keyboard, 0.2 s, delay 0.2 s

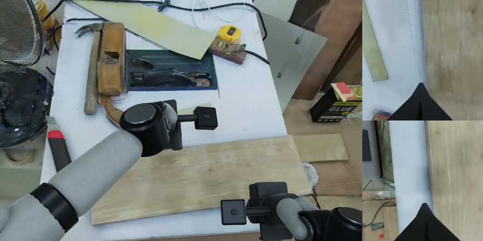R 201 648 148, -26 94 20, -5 -22 97, 0. L 34 642 304, 23 96 12, 10 10 -99, 0. Camera 713, 8 87 48, 100 -9 0

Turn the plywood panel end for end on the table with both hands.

R> f2 L> d3 f5 w4
